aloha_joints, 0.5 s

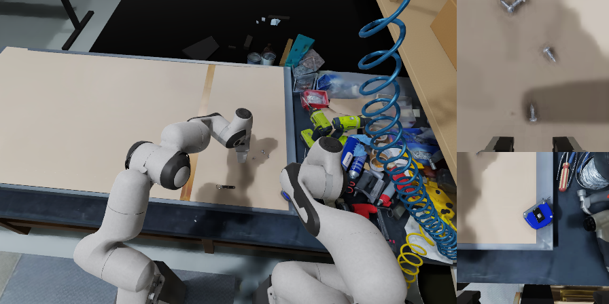R joints 1 -38 -1 -158 1 120 45, 330 -301 264, -1 2 -100, 0 -100 -2, 78. L joints -16 47 -17 -87 16 131 89, 614 -53 53, 0 0 -100, -99 -12 0, 28. Camera -127 -40 1154, 55 3 -83, 9 -100 2
[-0.287, 0.817, -0.294, -1.514, 0.283, 2.288, 1.554, 0.36, 0.015, -0.663, -0.012, -2.759, 0.011, 2.090, 0.783, 1.00]

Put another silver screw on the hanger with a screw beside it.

[-0.285, 0.816, -0.300, -1.514, 0.289, 2.285, 1.537, 0.36, 0.015, -0.663, -0.012, -2.759, 0.011, 2.090, 0.783, 1.00]
